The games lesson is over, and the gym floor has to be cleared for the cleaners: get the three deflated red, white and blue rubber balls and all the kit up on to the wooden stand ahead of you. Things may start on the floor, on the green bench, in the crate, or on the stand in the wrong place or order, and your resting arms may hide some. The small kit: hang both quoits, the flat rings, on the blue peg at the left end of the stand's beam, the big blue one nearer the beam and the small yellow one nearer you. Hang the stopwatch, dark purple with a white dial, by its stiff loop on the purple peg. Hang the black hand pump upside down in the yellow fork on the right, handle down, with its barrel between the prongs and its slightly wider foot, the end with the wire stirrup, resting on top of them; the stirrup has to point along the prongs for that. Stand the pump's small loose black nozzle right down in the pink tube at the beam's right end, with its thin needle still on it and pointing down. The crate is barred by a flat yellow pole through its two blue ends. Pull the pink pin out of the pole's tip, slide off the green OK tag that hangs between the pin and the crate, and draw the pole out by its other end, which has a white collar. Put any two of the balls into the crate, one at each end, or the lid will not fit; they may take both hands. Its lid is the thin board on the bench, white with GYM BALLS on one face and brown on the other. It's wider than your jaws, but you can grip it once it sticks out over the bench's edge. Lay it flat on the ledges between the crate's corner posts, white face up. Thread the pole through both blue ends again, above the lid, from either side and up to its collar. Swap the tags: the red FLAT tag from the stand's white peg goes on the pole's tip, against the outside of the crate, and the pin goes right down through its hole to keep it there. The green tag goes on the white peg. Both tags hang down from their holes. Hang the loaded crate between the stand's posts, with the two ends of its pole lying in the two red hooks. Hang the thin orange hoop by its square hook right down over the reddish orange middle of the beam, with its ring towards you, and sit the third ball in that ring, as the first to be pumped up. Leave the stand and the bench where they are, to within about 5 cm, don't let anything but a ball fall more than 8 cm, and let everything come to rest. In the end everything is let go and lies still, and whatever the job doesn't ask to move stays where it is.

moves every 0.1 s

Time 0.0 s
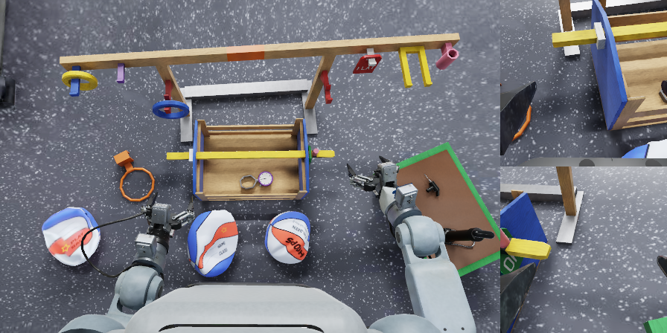C577 R580751315479559578597501525102e599682168 L440748286509557582599499489101e417674141

R510501497498498499460
R520501494497495497460
R533502492496494496460
R535503491495493496464
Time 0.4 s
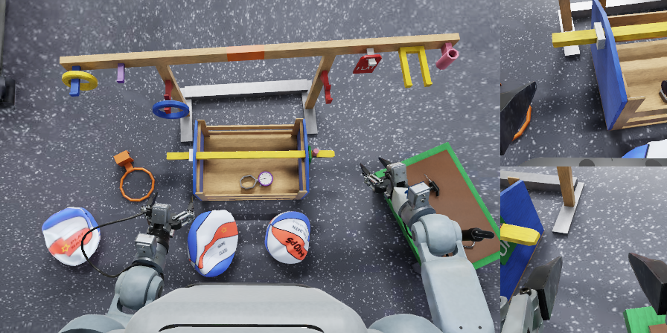C577 R586752313476562575595499531060e604677169 L440748286509557582599499489101e417674141

R537503491495494495476
R537502491495495496487
R536503490494496497500
R537502490494497497500
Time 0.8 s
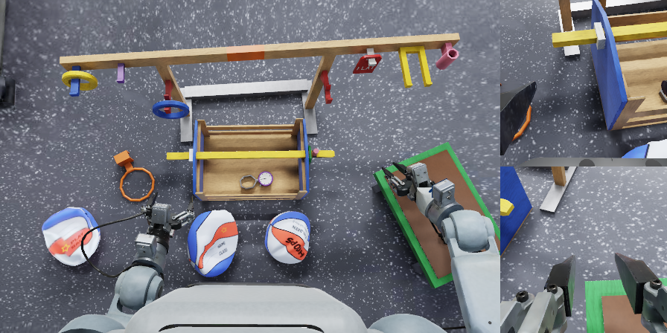C577 R600753309473569568592497540036e613669173 L440748286509557582599499489101e417674141

R536502490494497497500
R537502489494498497500
R537501490494499497500
R536501489494499497500
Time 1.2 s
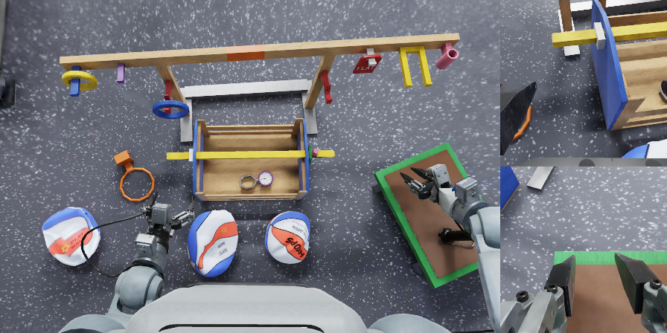C577 R615753305474576560590497544036e620662177 L440748286509557582599499489101e417674141

R535501489494499498500
R535502488494499498500
R535502487494499497500
R535502486494499498500
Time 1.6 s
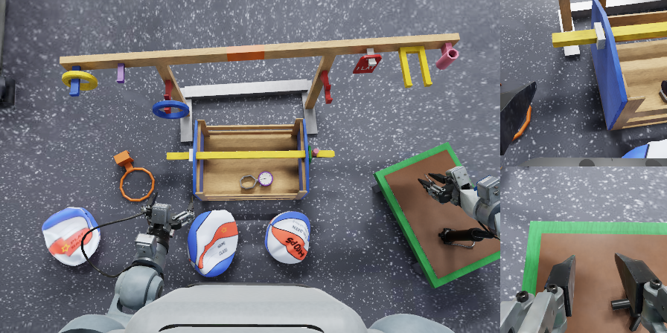C577 R628754300474581552589498546036e624656180 L440748286509557582599499489101e417674141

R533503484495499498500
R533504482496499498500
R530505478496499499500
R528505479496499499500
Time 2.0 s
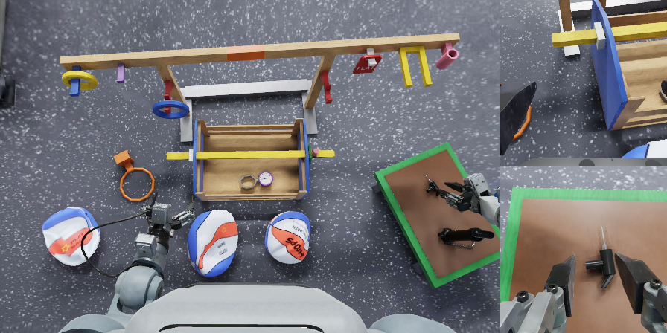C577 R638755294475584547588500548036e626652182 L440748286509557582599499489101e417674141

R519504486497500499500
R513509493498500499500
R509514495
R508515495498499499500
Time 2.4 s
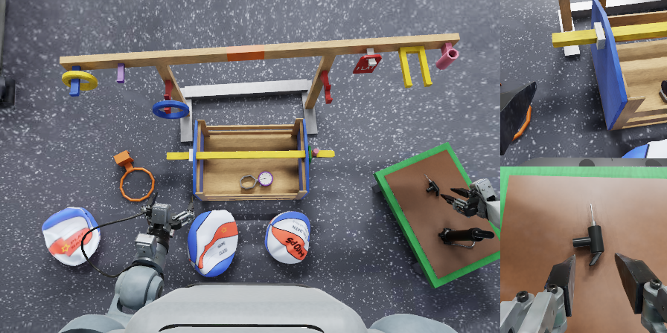C577 R645759290475586544587500549036e627652184 L440748286509557582599499489101e417674141

R506510497
R502507501
R499507503
R498507504
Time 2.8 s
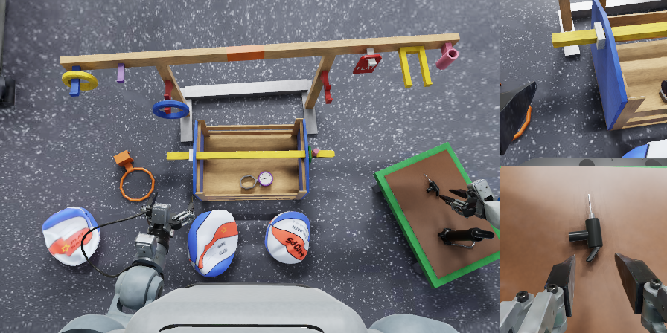C577 R646762290476587543587500549036e627653186 L440748286509557582599499489101e417674141

R498507504
R499507503
R498507503
R499505502
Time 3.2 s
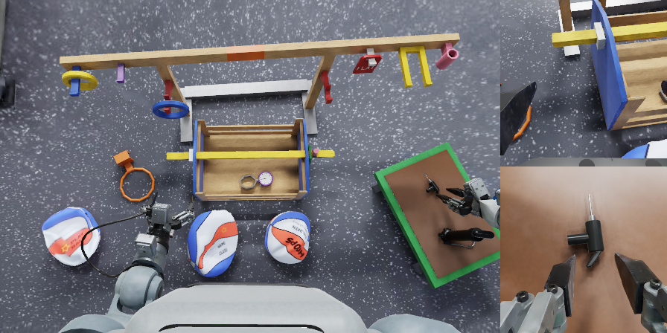C577 R645765291476587543587500549036e627655188 L440748286509557582599499489101e417674141

R499503501
hold
hold
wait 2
R499506503500498500500
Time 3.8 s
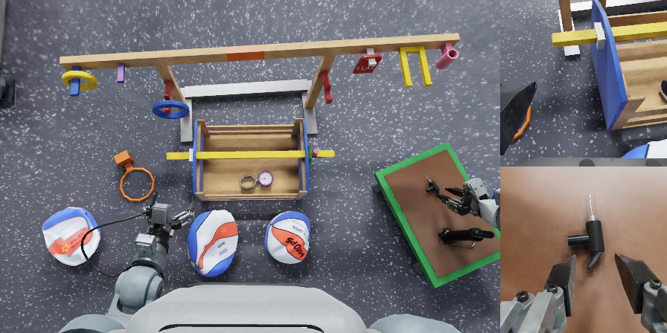C577 R645766292475587543587500550036e626656189 L440748286509557582599499489101e417674141

R498512507500496500500
R497514509500496501500
R498514509500496501500
R499508506500498500471
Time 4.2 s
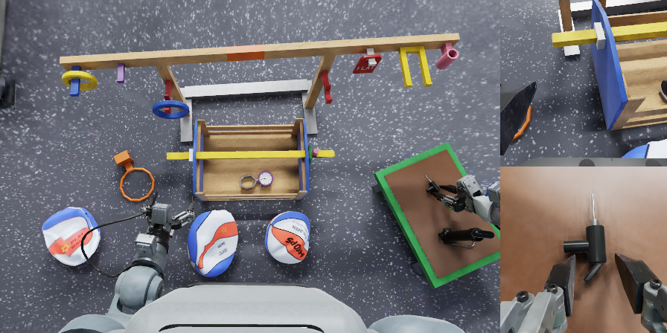C577 R643771295472587542584500555032e626660194 L440748286509557582599499489101e417674141

R500502502500500500471
R500500500500500500481
R500500500500500500491
R500500500500500500491
R500500500500500500491
R500492500
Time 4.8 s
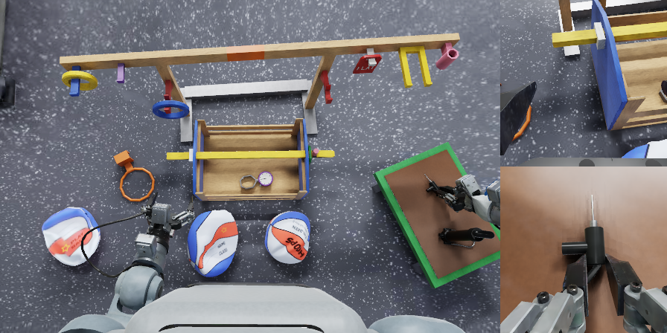C577 R643771295472587542584500555017e626660194 L440748286509557582599499489101e417674141

R500483500
R501477501
R500476501
R500478501
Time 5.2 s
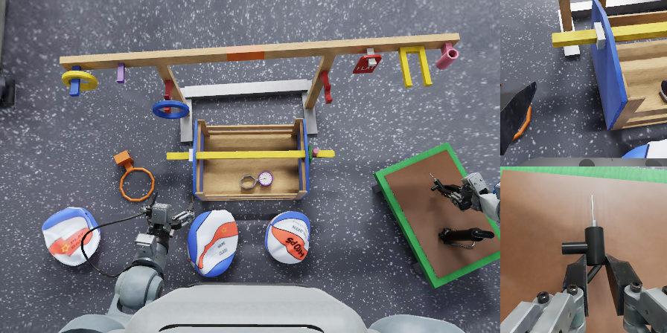C577 R643764295472587542584500554017e628655192 L440748286509557582599499489101e417674141

R500480501
R500488500
R499495500
hold
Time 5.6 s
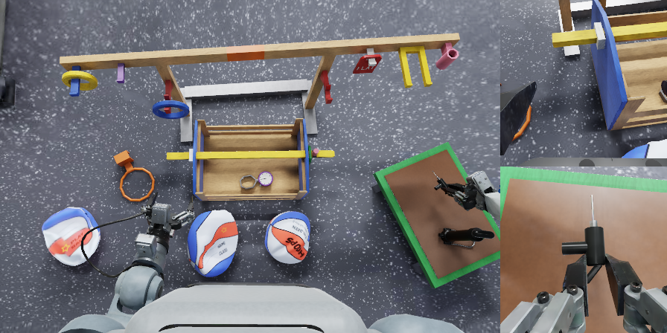C577 R643759295473587542584500555017e629652191 L440748286509557582599499489101e417674141

hold
hold
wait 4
R499495506501496497490 L493504508498495498460
R499491512501493494490 L486507517496491496460
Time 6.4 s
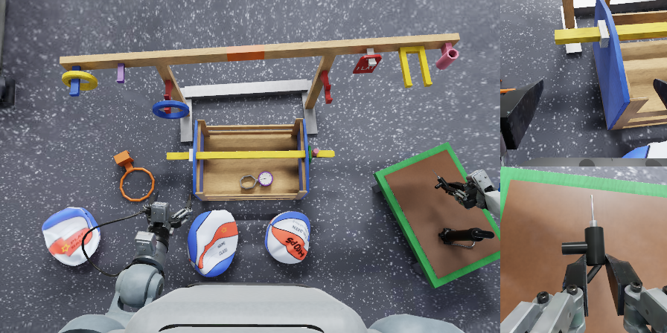C577 R643758296474587541582498557017e629650191 L438749288507559581600497494081e419677142

R497484520502489490490 L480508525496488495460e503525520
R494481524502487488490 L476510527495487495473e500526525
R492478526503486487490 L476514523494487496485
R493479526503485487490 L474515521495486496494
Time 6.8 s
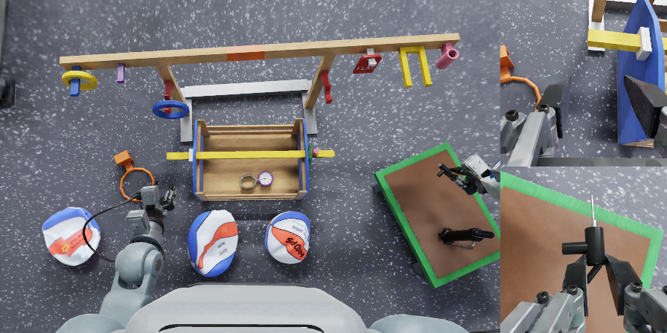C577 R642750306482590540568482571017e632644196 L429754297497565576599490513046e422687151

R493480525502485487490 L474518516494487496500e499519524
R493479526502486487490 L472521512493488497500e489516524
R493479526502486487490 L472523507493490499500
R494479526502486487490 L473525504493490498500
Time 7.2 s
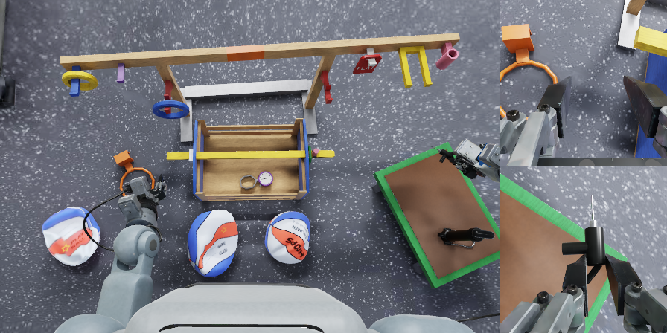C577 R640741316492591540548468582018e634638202 L418763300488572568594487531046e422694160

R494479527503486488490 L473525503493490498500e493510519
R493478527503485488490 L472524504493490499500e484508521
R493477527503485487490 L472524506494493501500
R492477528503486487490 L474525507494495500500
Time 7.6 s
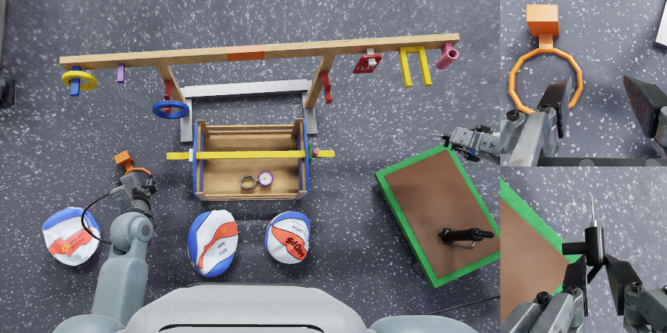C577 R639732326501590543522458588018e634639207 L408773302481579559590489543046e419698168

R492476526503487488490 L472524508493495500500e482506526
R493474526503487488490 L471522510494496501500e475504528
R495472525503487486490 L472521513494498503500
R494472524504487486490 L474523513494499502500
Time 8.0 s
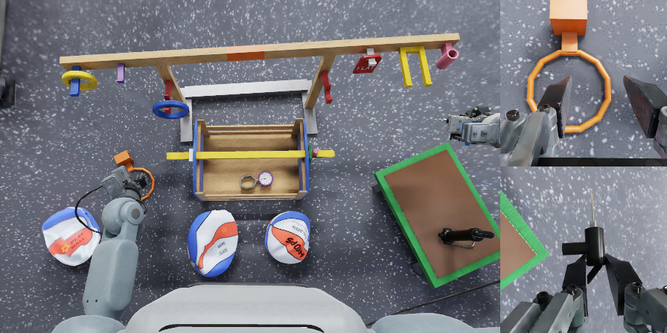C577 R638723335510588546500453588018e633642210 L398781305478583551588494548046e413700177

R495471523503487487490 L474523515494499501500e474499532
R496471521503487486490 L474523514494499502500e470496533
R497469522504488486490 L476525515496500503500
R496470521503488486490 L483528514497500501500
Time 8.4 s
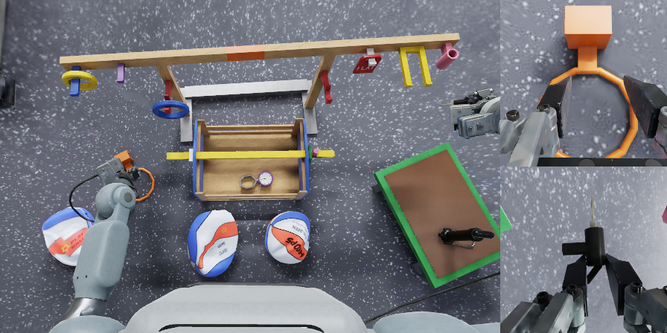C577 R637709344520582554471452583018e633643213 L387791312476586545587499549046e404700190

R497470521503488486490 L486528511e487498526
R496470522503488486490 L489525511e486496524
R497471521503488486490 L494515505
R496471521503487486490 L499506500
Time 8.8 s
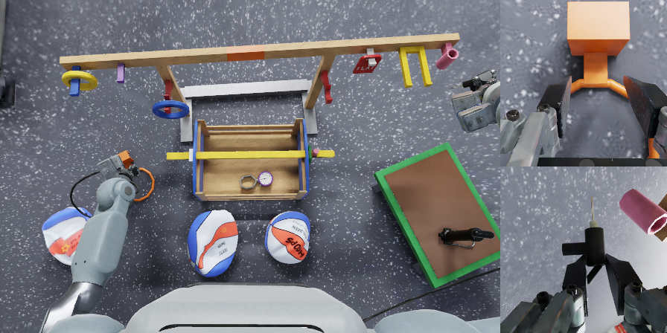C577 R637697352527574562447458574018e632644217 L384799315476586544587500549046e400699198

R497471521503487485490
R496471521503488486490 Le489494505
R494476521503489486490 Le486492506
R494479522502489485490
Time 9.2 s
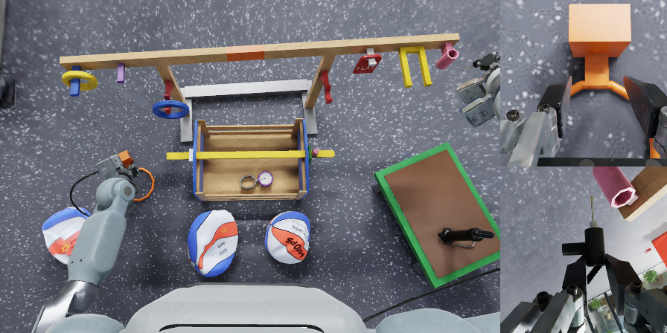C577 R636686361532564570428469562018e631645220 L384799315475586544587500549046e397697199

R490489521501489484490
R489493521501490484490
R491500512500494492490 Le488493505
R491502510500495493490 Le487492506
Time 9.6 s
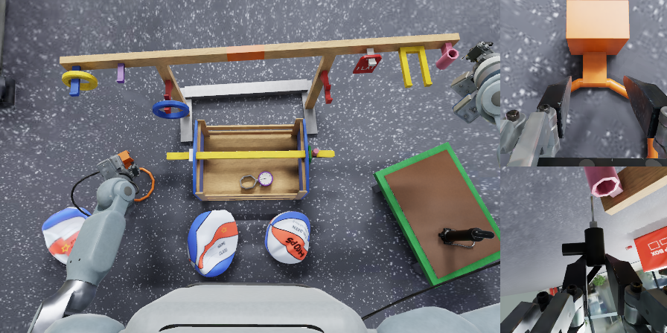C577 R633683367534558574417481553018e630648224 L384799315476587544587499549046e396697199

R493503511500495490490
R489507511500495492490
R492505508500497494490
R495504507499498494490
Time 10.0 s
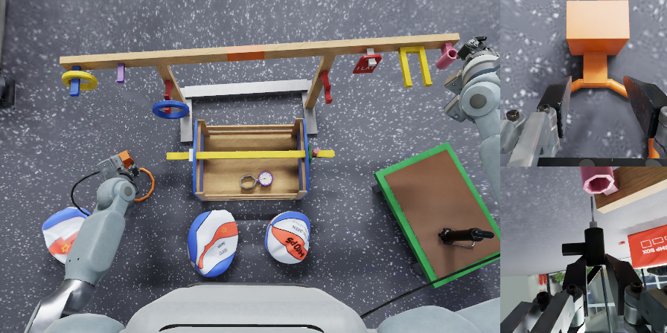C577 R630684371537552577412492548018e629651226 L384799315476586544587500549046e394696200

R495504506499498495490 Le490493506
R495504506500497495490 Le489493506
R496503506500497495490
R495505506499498495490
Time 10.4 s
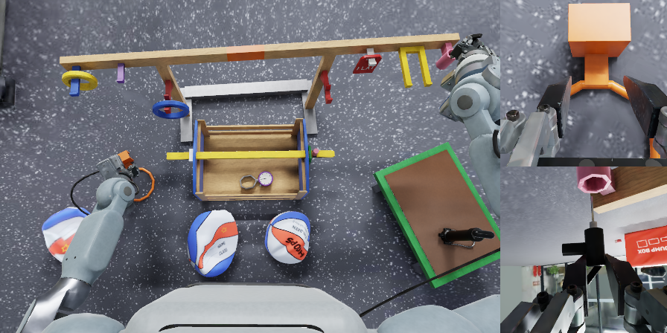C577 R629685373538549578411499545018e628652228 L384799315475586544587500549046e392694201

R497503505499498497490
R498503502
hold
hold
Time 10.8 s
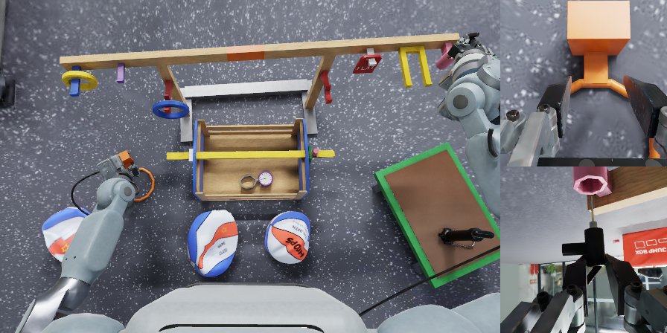C577 R628685374538549578410500543018e627653229 L384799315476586544587500549046e392694201

hold
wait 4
R499505499
R499510497501501500490
R499514497
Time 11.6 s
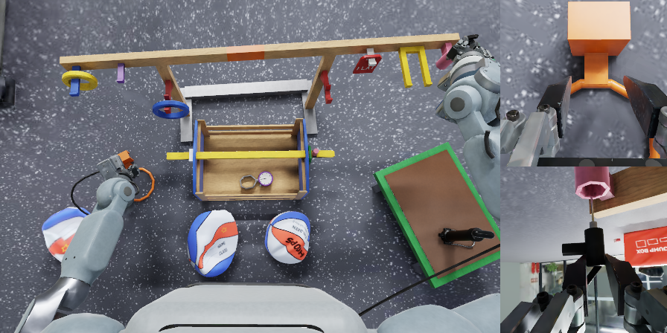C577 R628687374539548579410500544018e627653228 L384799315476586544587500549046e391694201

R498514498
R498511500
R499507500
R499507500
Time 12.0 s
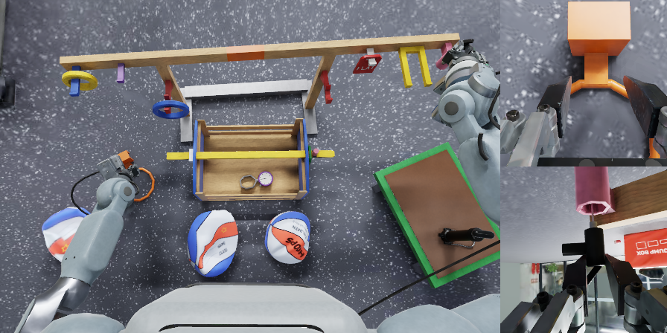C577 R628691374539548579410500544018e627654228 L384799315476586544587500549046e391694201

R499507500
R499510500
R499509500
R499507499
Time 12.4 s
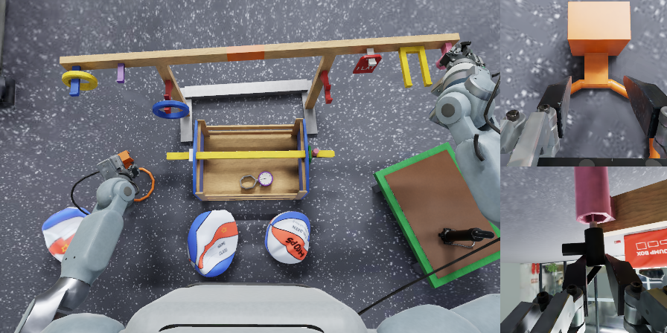C577 R628693374539548579410500544018e627655228 L384799315476586544587500549046e391694201

R499503499
hold
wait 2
R499505500
R499508501
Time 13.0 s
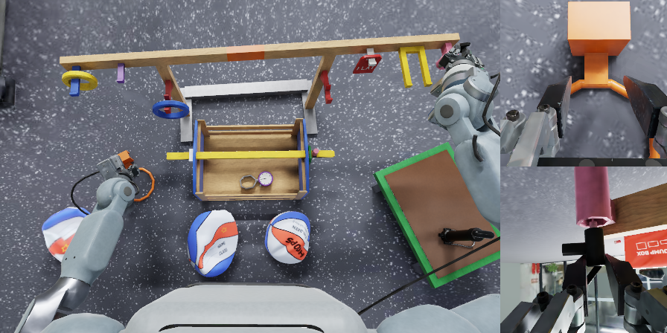C577 R628694373539548579410500544018e626655228 L384799315476586544587500549046e391694201

R499510500
R500509500
R500509500
R499510500
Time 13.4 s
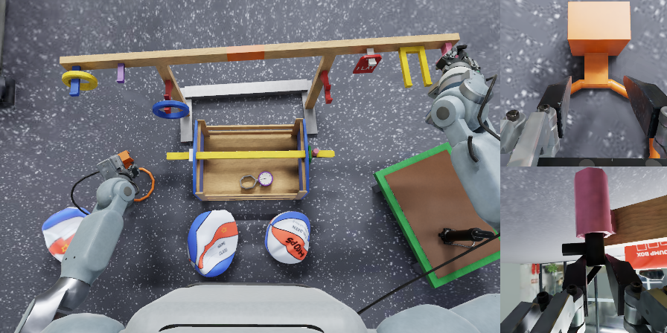C577 R628697374539548579410500544018e626656228 L384799315476586544587500549046e391694201

R500507500
R500504500
R499502500
hold
hold
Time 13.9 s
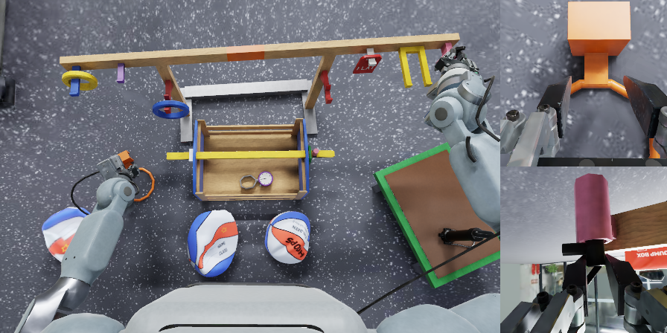C577 R628698374539548579410500544018e626657228 L384799315476586544587500549046e391694201

R500501500500500500520 L499506503
R500501500500500500520 L497513506
R500501500500500500516 L496517507
L496517506
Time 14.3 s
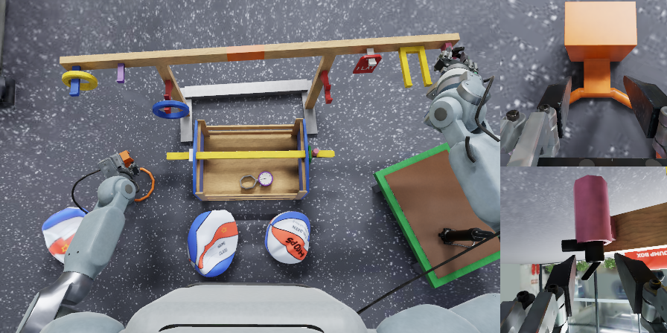C577 R628699374539548579410500544036e626657228 L383803317476586544587500549046e393695204

L498510503499500500466
L500504500499500500466
L501502499500501500476
L501502499500501500488
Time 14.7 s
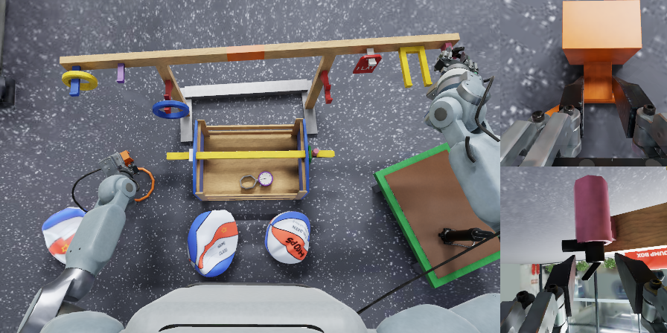C577 R628699374539548579410500544036e626657228 L382805318476586544587500549024e393696206

L501502499500500500488
L500502498500500500488
R496496492 L500501498
R493491485 L501501498
R489485481 L501501498
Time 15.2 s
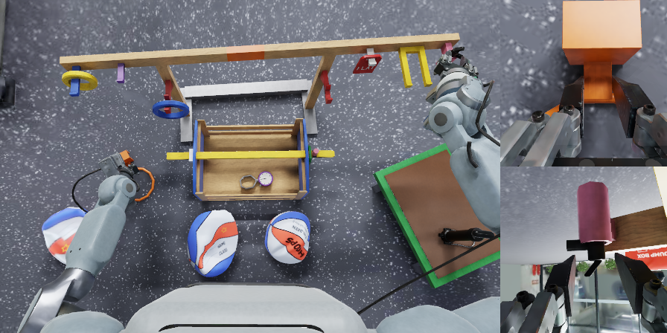C577 R626697370539549578410500545036e627655225 L382805318475586545587500549024e393696206

R487482479 L501501498e495497502
R487484480 L500501499e495497503
R488486483
R493492491 L501493499
